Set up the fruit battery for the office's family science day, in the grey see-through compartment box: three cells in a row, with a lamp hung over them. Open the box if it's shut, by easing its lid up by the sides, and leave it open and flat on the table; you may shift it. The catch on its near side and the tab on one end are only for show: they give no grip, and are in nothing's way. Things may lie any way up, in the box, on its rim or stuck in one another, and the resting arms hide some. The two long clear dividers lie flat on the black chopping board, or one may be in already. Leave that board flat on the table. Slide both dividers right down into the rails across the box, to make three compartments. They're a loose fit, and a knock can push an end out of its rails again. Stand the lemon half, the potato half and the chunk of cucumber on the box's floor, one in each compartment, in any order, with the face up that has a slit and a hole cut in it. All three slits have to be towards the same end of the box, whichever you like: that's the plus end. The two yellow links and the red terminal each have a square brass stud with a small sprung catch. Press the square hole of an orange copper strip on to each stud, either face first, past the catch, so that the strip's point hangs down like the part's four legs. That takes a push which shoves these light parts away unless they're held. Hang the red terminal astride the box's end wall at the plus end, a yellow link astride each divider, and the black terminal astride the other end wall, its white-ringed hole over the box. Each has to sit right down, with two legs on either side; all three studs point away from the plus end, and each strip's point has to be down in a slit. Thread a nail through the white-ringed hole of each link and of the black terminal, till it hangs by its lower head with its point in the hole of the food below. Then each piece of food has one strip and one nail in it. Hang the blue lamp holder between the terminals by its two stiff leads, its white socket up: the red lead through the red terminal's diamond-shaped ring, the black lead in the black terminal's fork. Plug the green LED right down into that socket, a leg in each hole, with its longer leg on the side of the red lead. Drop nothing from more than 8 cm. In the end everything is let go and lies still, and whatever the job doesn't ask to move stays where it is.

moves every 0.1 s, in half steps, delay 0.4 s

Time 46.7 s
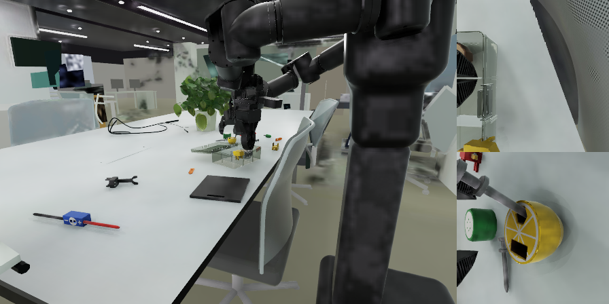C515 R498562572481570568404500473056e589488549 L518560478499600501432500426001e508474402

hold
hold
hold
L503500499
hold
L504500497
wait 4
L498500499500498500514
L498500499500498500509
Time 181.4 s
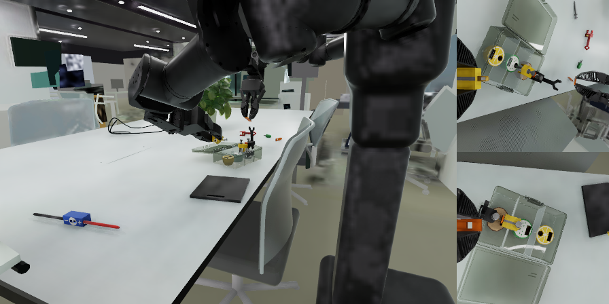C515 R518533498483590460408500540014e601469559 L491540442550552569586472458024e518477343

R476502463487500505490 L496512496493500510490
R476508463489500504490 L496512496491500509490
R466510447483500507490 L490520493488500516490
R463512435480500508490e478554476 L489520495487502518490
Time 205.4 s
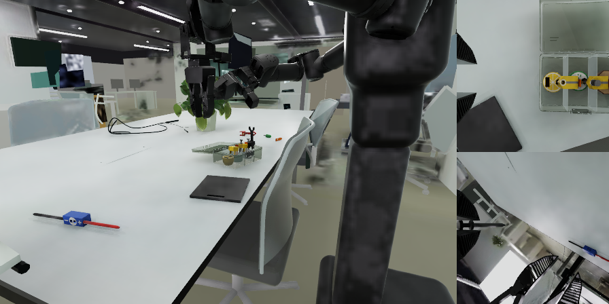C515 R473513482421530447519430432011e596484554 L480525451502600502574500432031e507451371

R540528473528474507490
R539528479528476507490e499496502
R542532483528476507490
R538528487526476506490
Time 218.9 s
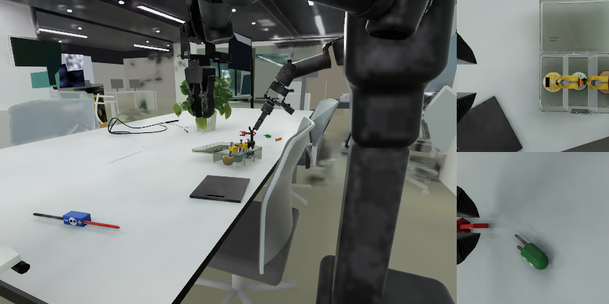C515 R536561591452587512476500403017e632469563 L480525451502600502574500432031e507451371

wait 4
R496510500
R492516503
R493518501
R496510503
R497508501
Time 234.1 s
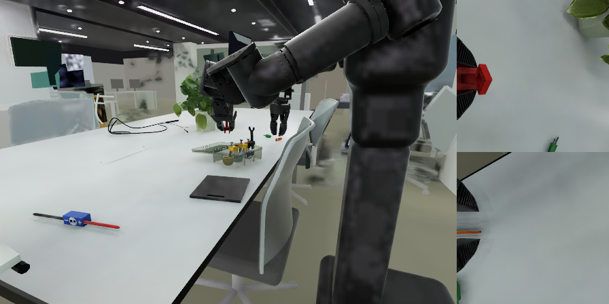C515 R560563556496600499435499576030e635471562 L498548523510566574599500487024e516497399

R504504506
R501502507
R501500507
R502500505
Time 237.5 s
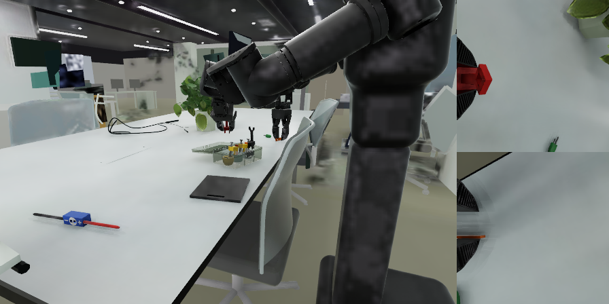C515 R564569557500600501433499574030e635473562 L498548523510566574599500487024e516497399

hold
hold
R500504500
R500510500
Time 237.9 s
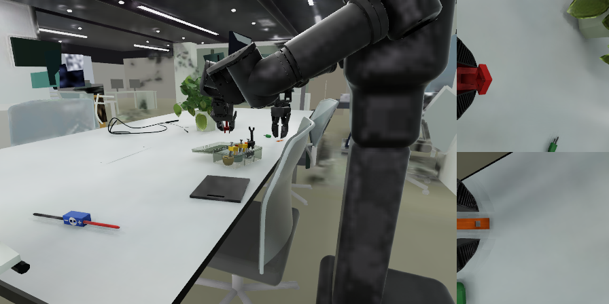C515 R563566559500600501433499574030e635472562 L498548523510566574599500487024e516497399

R501514498
R502512496
R502510496501498498500
R501512498
R502516496
R501510498
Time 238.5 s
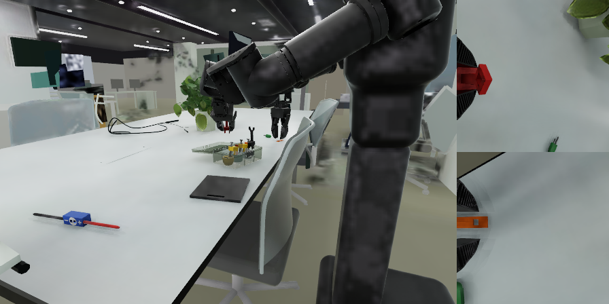C515 R562568559500600501433499574030e635473562 L498548523510566574599500487024e516497399

R501508498
R500510500
R501512498
R503512499
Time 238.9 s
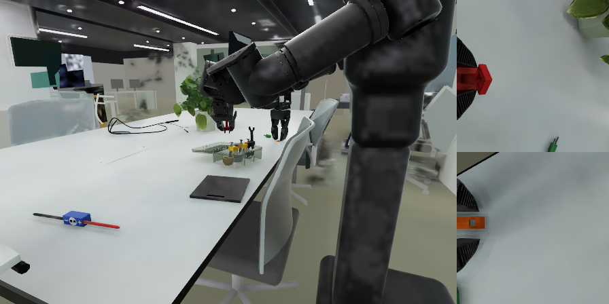C515 R562569559500600502433499574030e634474562 L498548523510566574599500487024e516497399

R500500500
hold
hold
hold
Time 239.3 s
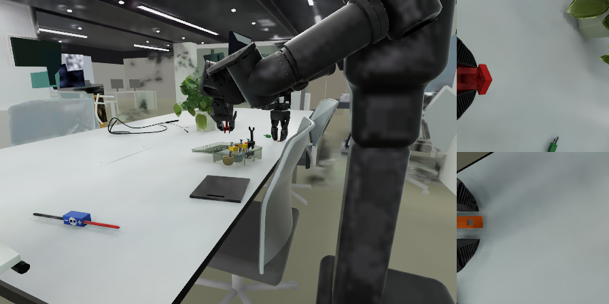C515 R562570559500600502433499574031e634474562 L498548523510566574599500487024e516497399

hold
R500500500500500500486
R500498500500500500486
R500500500500500500478
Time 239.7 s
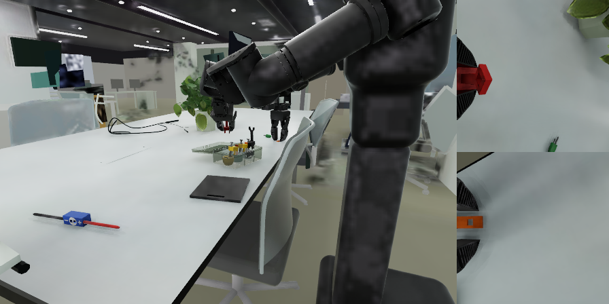C515 R562570559500600501433499574032e634474562 L498548523510566574599500487024e516497399

R499500502502500501483
R501500503502500501490
R502500501500500500493
R503500499500500500493
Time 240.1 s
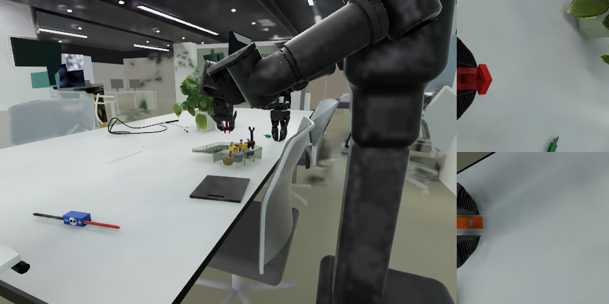C515 R562570559500600501432499574020e634474562 L498548523510566574599500487024e516497399

R503500499500500500493
hold
hold
hold
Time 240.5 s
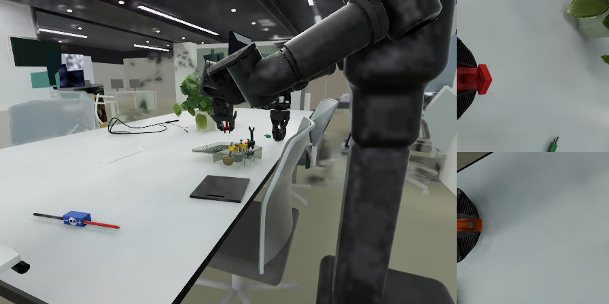C515 R562570559500600502432498574014e634474562 L498548523510566574599500487024e516498398

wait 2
R488480488492498503490 L510492471509502491490
R475458474484496505490 L517486444520506481490
R474464485490498506490 L506494452515504487490
R466474479485496508490 L510496458513504487490
R456476458475492510490 L520482454521508484490
R458478472481494511490 L504494451515504487490
R458478468479494510490 L512494453516506486490
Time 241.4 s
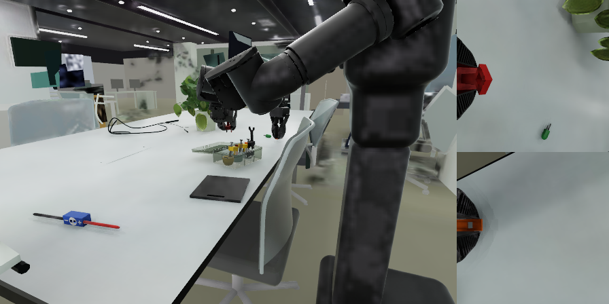C515 R560566555498600495431502573014e634472562 L500547517516559579599493485024e516501389

R451476458474494512490 L519482447522508482490
R458478468479494510490 L507496450514504485490
R460478469480494508490 L510494453514504485490
R451476458474494512490 L517484448520506483490
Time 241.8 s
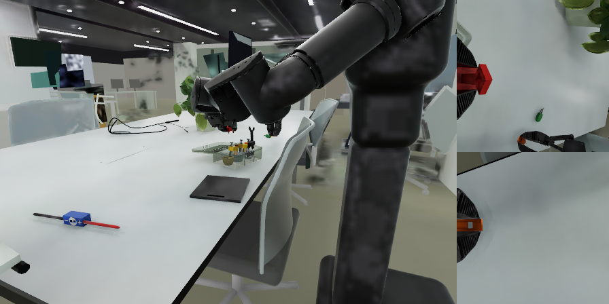C515 R553561548493598480428509569014e634472562 L503544509526547585597486478024e518504378

R458478468479494510490 L509496451515504487490
R461480470480494508490 L504500478507502495490
R452476456474492512490 L500500496
R460480467479494510490
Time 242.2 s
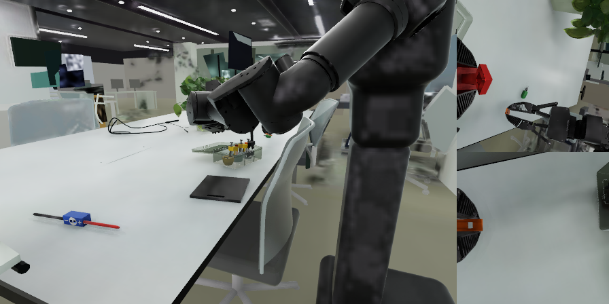C515 R544557540488592463424515563014e631474562 L506541499535531588593478471024e522507369

R462482468479496507490e481530493
R454476457473494509490e473538491
R461480465478494509490
R462482468479494510490
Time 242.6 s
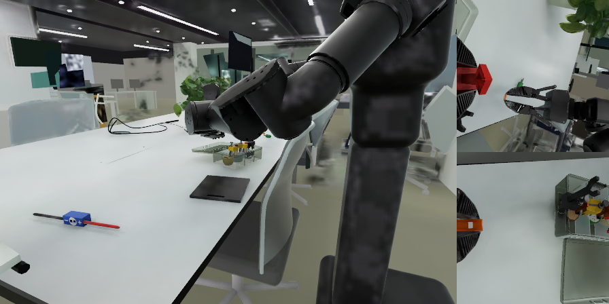C515 R537553532484584449420519557014e628476562 L507541494537526589592476469024e524508365

R454476457474494512490
R462482464479494507490
R464482469480494508490
R460478464477494511490
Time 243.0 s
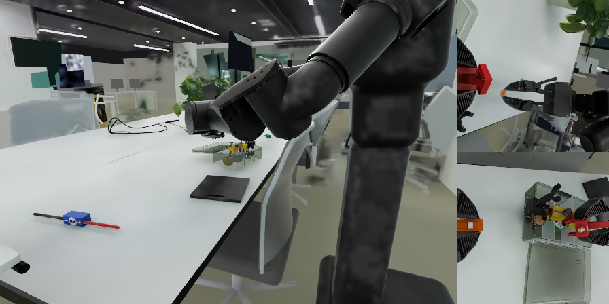C515 R528548524481573434416523549014e622483560 L507541494537526589592476469024e524508365

R460480467478494509490
R479492483489498504490
R482490487491498505490
R479486483488498505490
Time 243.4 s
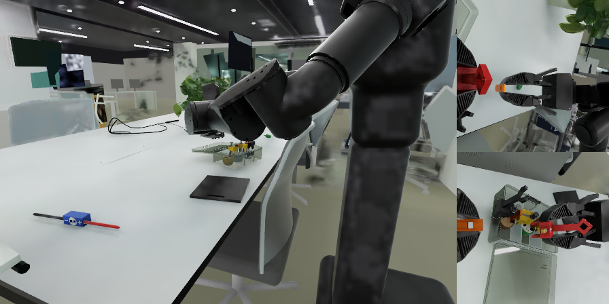C515 R520544516480559422412525541014e616488558 L507541494537526589592476469024e524508365

R480490481489498504490
R485492486492498503490
R486492488494498504490
R488492492494498504490
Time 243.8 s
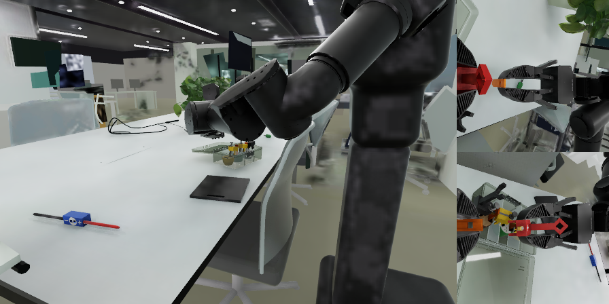C515 R515542512480550416410525536014e612492556 L507541494537526589592476469024e524508365

R488492492495498502490e489516490
R488494492495498502490e490516488
R489494490494498504490
R492496494
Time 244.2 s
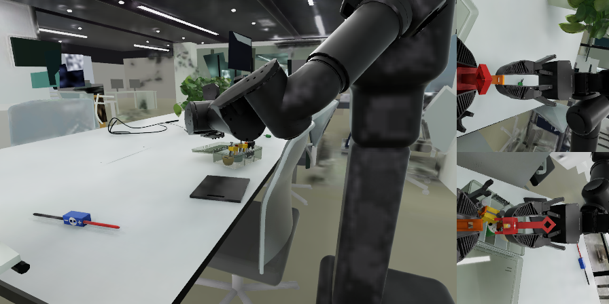C515 R513540509480545413409525533014e609494554 L507541494537526589592476469024e524508365

R496498496
hold
hold
hold
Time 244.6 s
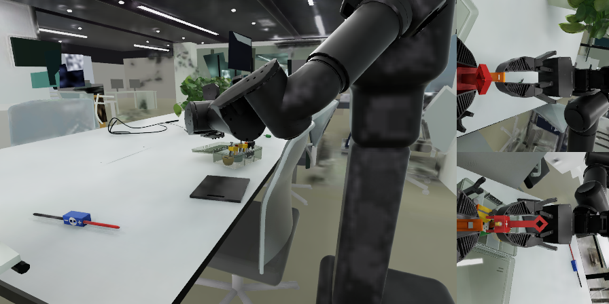C515 R511539507481542411408525531014e607496552 L507541494537526589592476469024e524508365

R497496496
R495494491
R495492488
R495492491
R497494492
R495494491
R495492488
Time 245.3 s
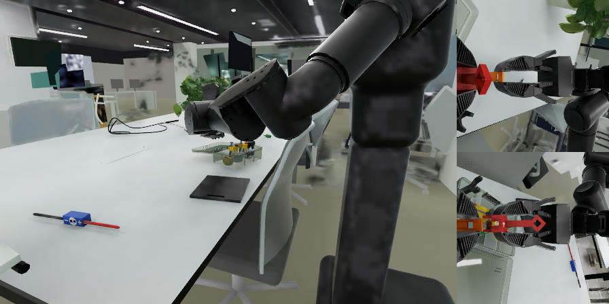C515 R510539506481541411408525531014e606497552 L507541494537526589592476469024e524508365

R495494491
R497494492502500501490
R495492491
R496490489
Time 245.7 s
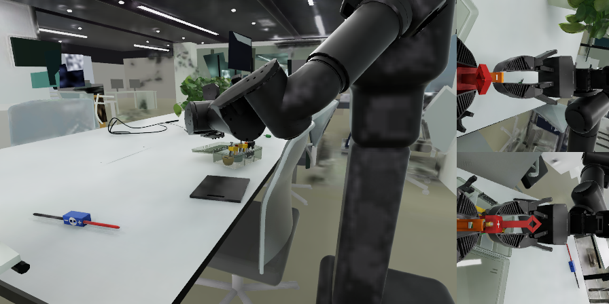C515 R510538505481541411408525531014e606497552 L507541494537526589592476469024e524508365

R498494495
R497498492
R496500489
R498498490
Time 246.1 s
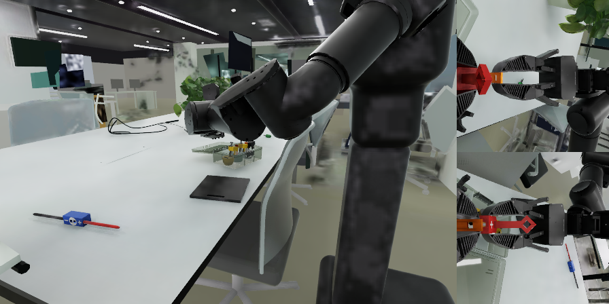C515 R509537503481542411408524531014e606496552 L507541494537526589592476469024e524508365

R498500490
R496504489
R497506487
R499506488
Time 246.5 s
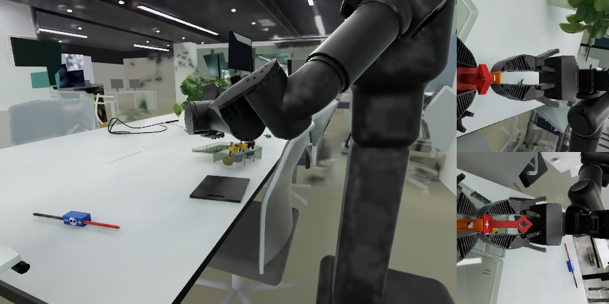C515 R508537502480542411408524532014e605496552 L507541494537526589592476469024e524508365

R499506488
R500506487
R499506488
R500506487
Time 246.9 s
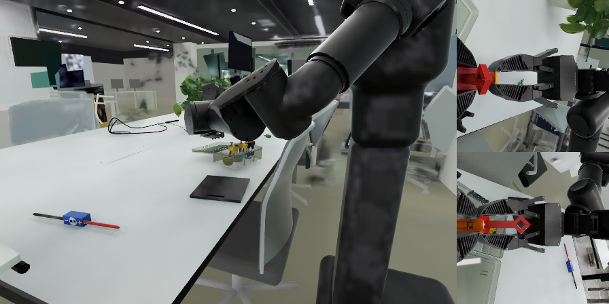C515 R508537500480542411408524532014e605497551 L507541494537526589592476469024e524508365

R501504489
R501502494
hold
hold
